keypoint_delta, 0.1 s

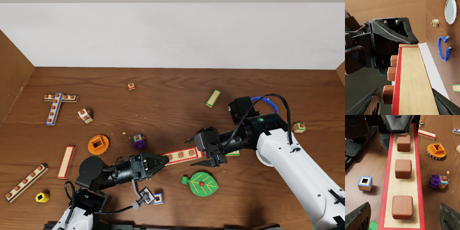R 46 541 174, -88 46 -12, -21 -15 96, 62. L -33 533 148, 96 2 26, -6 99 14, 43. Camera 754, -2 87 49, 100 2 0

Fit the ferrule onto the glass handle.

R501503495498495493498499503 L500500500503457494498542506
